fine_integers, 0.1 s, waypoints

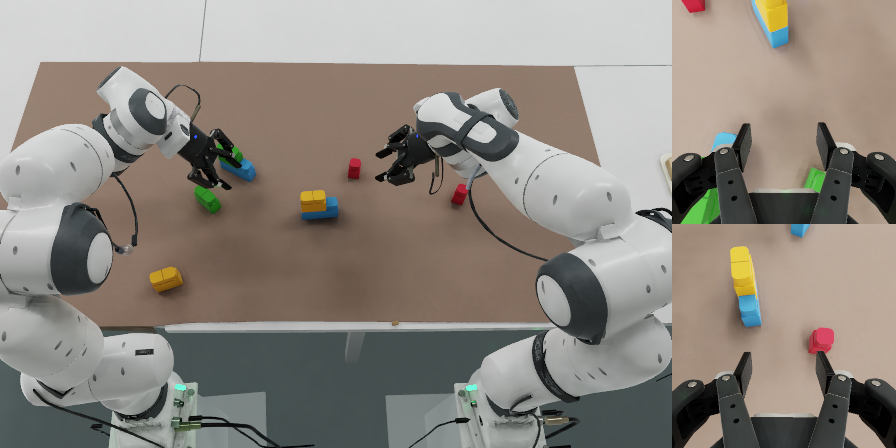R 482 -128 144, 6 65 -76, 100 -6 3, 61. L 474 226 113, -18 -59 -78, -95 32 -3, 61. Camera -180 0 1181, 44 -2 -90, -1 -100 2
48239,-12796,14362,-18730,-17748,-7254,6105,47409,22638,11323,14796,-20886,5440,6122

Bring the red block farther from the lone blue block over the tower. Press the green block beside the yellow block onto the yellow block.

51398,-14433,13142,-18862,-17652,-6791,6101,48680,29288,10983,12543,-21841,4336,6060
